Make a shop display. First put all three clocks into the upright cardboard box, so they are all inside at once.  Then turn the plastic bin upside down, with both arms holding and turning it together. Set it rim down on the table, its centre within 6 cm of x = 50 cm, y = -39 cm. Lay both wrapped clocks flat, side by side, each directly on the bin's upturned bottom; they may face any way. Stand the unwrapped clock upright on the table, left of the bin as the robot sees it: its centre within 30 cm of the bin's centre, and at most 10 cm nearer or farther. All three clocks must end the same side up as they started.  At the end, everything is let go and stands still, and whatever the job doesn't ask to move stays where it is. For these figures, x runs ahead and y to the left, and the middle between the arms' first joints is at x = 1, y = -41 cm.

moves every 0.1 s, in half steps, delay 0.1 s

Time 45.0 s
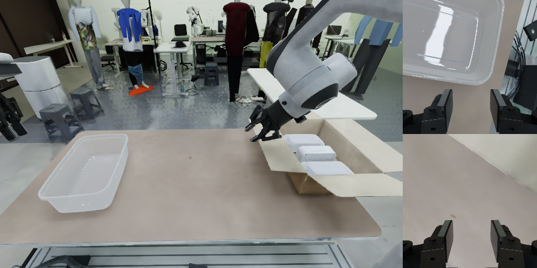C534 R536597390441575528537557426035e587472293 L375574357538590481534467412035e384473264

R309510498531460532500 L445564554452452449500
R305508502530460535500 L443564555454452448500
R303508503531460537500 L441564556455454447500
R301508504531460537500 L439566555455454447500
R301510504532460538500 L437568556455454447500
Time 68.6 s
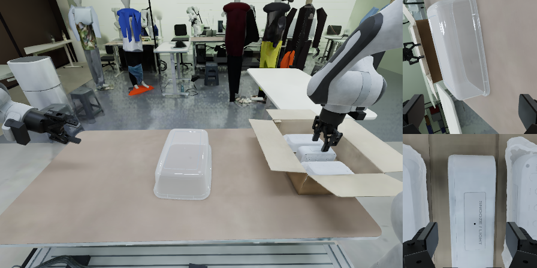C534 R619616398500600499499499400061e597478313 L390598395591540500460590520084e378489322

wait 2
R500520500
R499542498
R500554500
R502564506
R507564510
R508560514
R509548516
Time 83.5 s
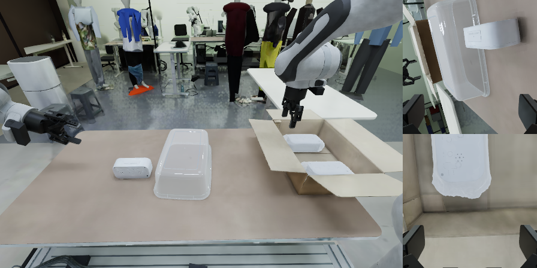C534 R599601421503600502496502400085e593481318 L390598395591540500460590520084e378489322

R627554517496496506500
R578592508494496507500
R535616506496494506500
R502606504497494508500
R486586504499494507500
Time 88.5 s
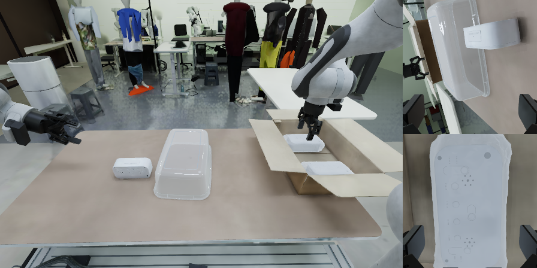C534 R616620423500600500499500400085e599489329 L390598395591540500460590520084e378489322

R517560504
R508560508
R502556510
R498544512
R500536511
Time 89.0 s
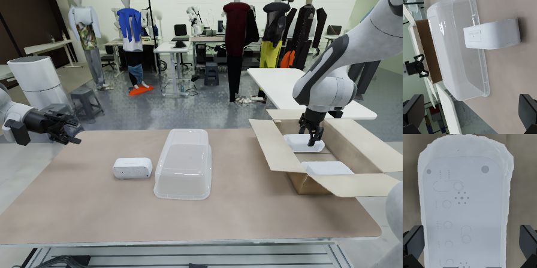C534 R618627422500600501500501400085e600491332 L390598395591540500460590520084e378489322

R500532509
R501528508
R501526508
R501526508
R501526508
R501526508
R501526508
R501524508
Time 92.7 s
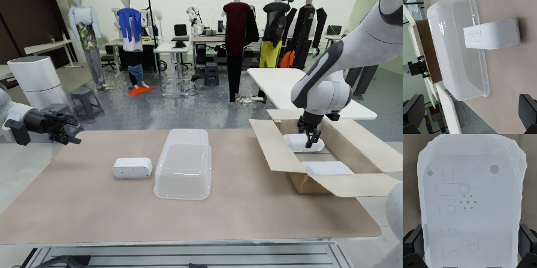C534 R618630424500600500500500400077e600492334 L390598395591540500460590520084e378489322

R496366495
R477326488
R460302478
R424312461
R395332445
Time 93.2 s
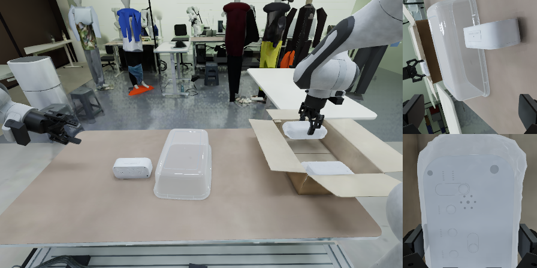C534 R614607425498600499501499400077e598485325 L390598395591540500460590520084e378489322

R365380430503506497490
R345420419501506497490
R335456412500506496490
R335478412500506496490
R339486415502506495490
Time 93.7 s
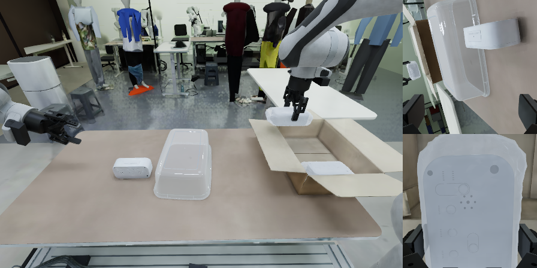C534 R584593416498600498501498400077e591477311 L390598395591540500460590520084e378489322

R342488418504506494490
R347488423505508496490
R346486427507508495490
R348486431509508496490
R348488435509508496490
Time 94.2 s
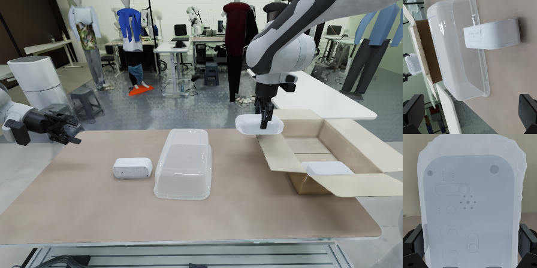C534 R551594403499600496499496400077e585476306 L390598395591540500460590520084e378489322

R347488438510506498490
R347490440510506498490
R345492445510506498490
R343494450510508498490
R339496455508508499490
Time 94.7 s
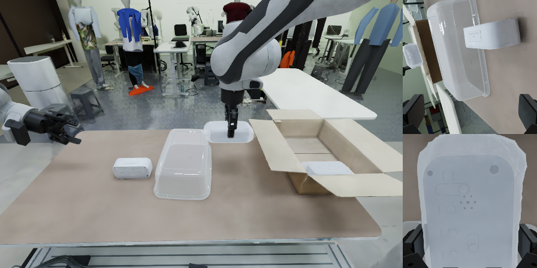C534 R520594390500600497498497400077e579476304 L390598395591540500460590520084e378489322

R335498461508508499490
R336502464506508499490
R339502465506508499490
R374526476504506498490
R407546486504506498490
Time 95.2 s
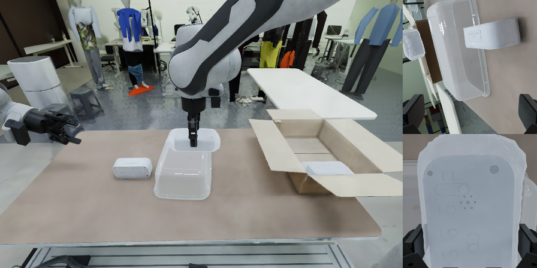C534 R490595380499600498496498400077e570480309 L390598395591540500460590520084e378489322

R450558500503506497490
R477562512504506498490
R488546518506506499490
R493532518507504501490
R494510516510504502490
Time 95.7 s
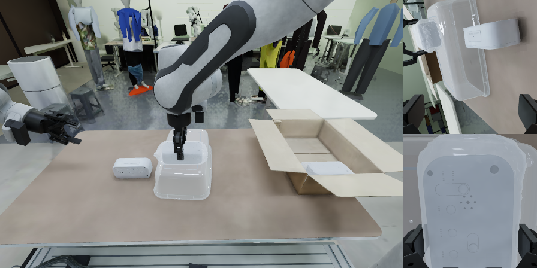C534 R484606378501600496495496400077e565485315 L390598395591540500460590520084e378489322

R496504511509504500490
R497506508507504501490
R497506508507504501490
R499506507507504501490
R499506507507504501490
R499506507507504501490
R499506507507504501490
R499506507507504501490
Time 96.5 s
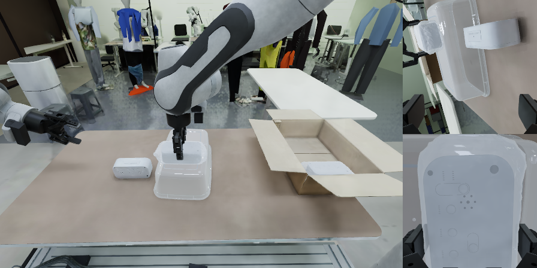C534 R484606379500600498495498400077e564485315 L390598395591540500460590520084e378489322

R500506504
R501504502
R502504499
R504502498
R504502498
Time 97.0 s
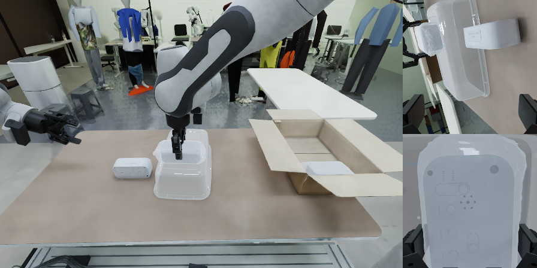C534 R483606380500600500493500400077e564485315 L390598395591540500460590520084e378489322

R504502498
R504502498
R504502498
R504502498
R504502498
R504502498500498500514
R506502498500498500508
R506502498500498500508
R504500498
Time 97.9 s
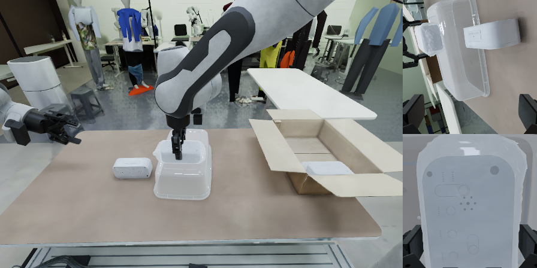C534 R483607380500600500493500400085e564485315 L390598395591540500460590520084e378489322

R502494499
R499492498
R499490498
R499490498
R499490498
R499488498
R499488498
R503482497
R506476493
R508462492
R510450489
R509426490
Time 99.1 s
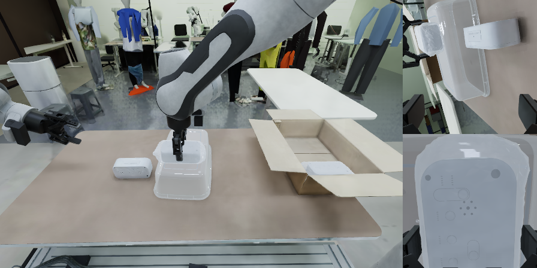C534 R483607380500600501493501400085e565485315 L390598395591540500460590520084e378489322

R507408491
R539418490
R568434490493498499500
R621462487491496500500
R667484484488494498500
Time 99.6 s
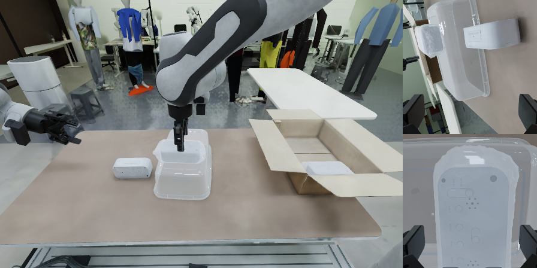C534 R489597381500600502493502400085e569481309 L390598395591540500460590520084e378489322

R696496480488494498500
R706496476492494501500
R702496473494494502500
R697494471495494504500
R692494471495494504500
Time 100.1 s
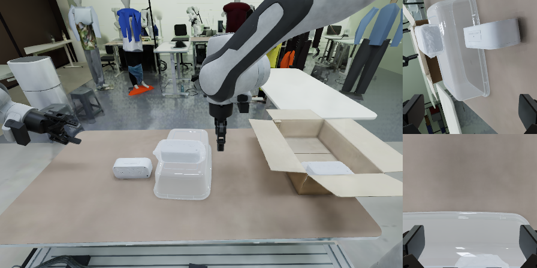C534 R525600382502600496495496400085e579475301 L390598395591540500460590520084e378489322

R689494473496494506500
R685496474498494505500
R683498475498492505500
R681498476498492505500
R680500478496492506500
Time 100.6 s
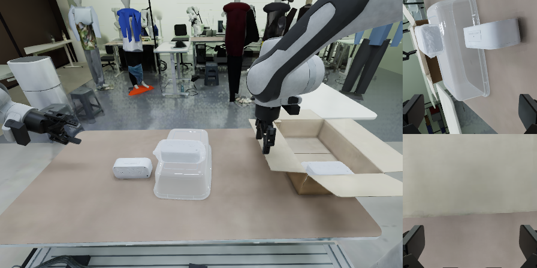C534 R565603379502600492498492400085e589472292 L390598395591540500460590520084e378489322

R681500480498492505500
R683500484498492505500
R681502485499492503500
R680502487499492503500
R672510489498492501500
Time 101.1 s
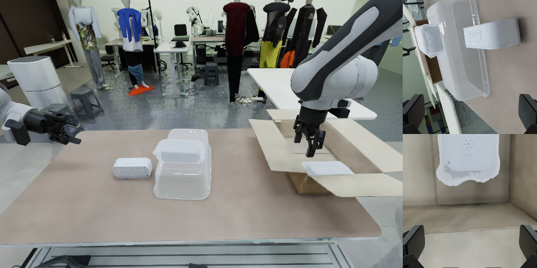C534 R597605378501599490499490401085e594472290 L390598395591540500460590520084e378489322

R664520490496490502500
R613552494496492502500
R568580501498492501500
R527584508498494501500
R503578507496494502500
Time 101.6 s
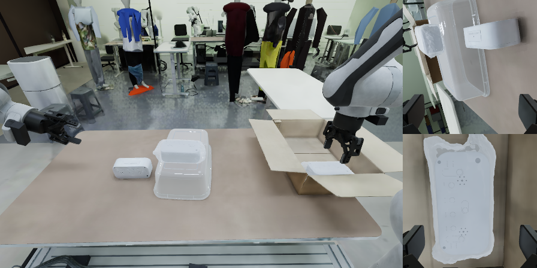C534 R618613376501599490501490401085e598473295 L390598395591540500460590520084e378489322

R496550506496496502500
R495524509
R492504512
R493494514
R493492514
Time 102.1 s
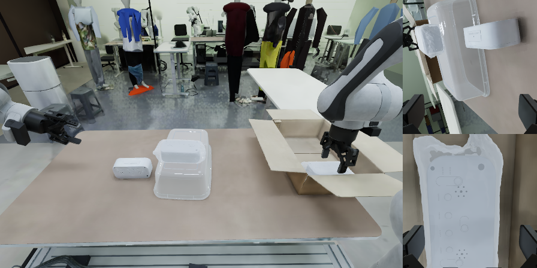C534 R619620375502599488502488401085e598475303 L390598395591540500460590520084e378489322

R492492512
R491494510
R492494508
R493496505
R493496505
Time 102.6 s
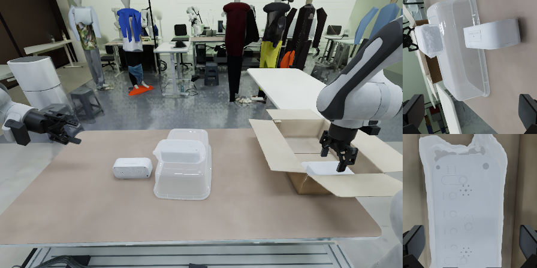C534 R619620376502599488502488401085e598475303 L390598395591540500460590520084e378489322

R493496505
R493496505
R495496504
R497496503
hold
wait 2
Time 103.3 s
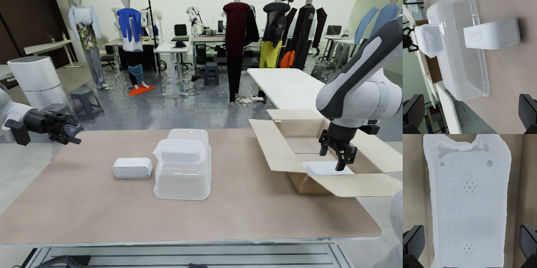C534 R618620377501599489503489401085e598475303 L390598395591540500460590520084e378489322

hold
R509502500
R519504505498504501500
R519516505
R515528504
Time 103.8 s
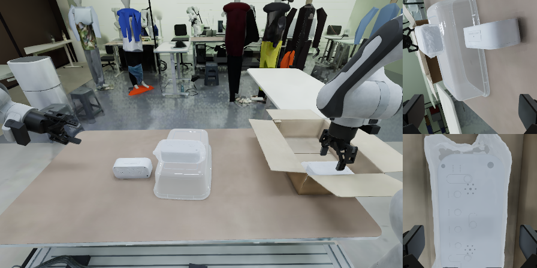C534 R619620377500599489502489401085e598475304 L390598395591540500460590520084e378489322

R510540502
R505548502
R505548507
R503546507
R504536509
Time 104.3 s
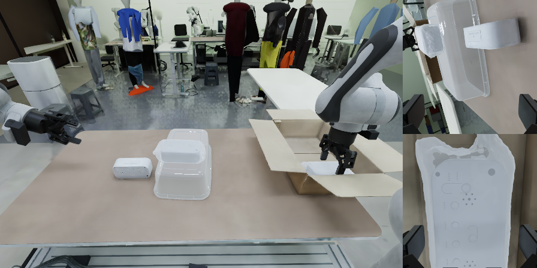C534 R620626376500599487501487401085e598477309 L390598395591540500460590520084e378489322

R504528509
R504520505
R505516502
R505512502
R505510502
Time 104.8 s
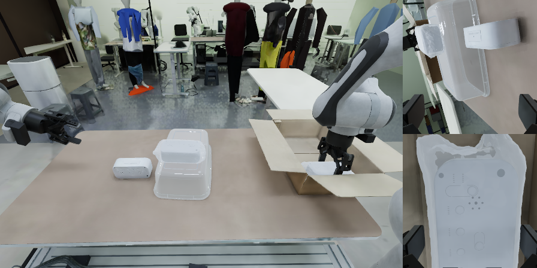C534 R620628377500599487501487401085e598478312 L390598395591540500460590520084e378489322

R505510502
R503510503
R503508503
R503508503
R503506503
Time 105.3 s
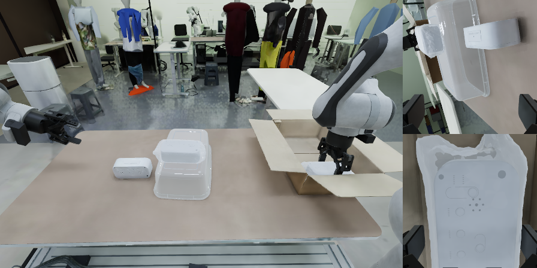C534 R620629377500599487501487401085e598478313 L390598395591540500460590520084e378489322

R503506503
R503506503
R503506503
R503504503
R503504501
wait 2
R500502500502500499460
R500502500502500499460
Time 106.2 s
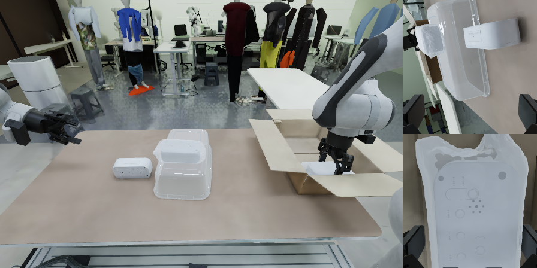C534 R621629377500599488501488401081e598479313 L390598395591540500460590520084e378489322

R500502500502500499460
R499506498502500499460
R499506498500500500460
R499506498500500500460
R499506498
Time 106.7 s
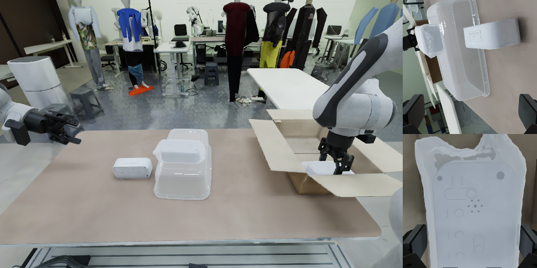C534 R621629378500599488501488401080e598478311 L390598395591540500460590520084e378489322

R499506498
R499506498
R499506498
R499478498
R499450498
R496404500
R493360499
R470318502
R451292502
R407304506
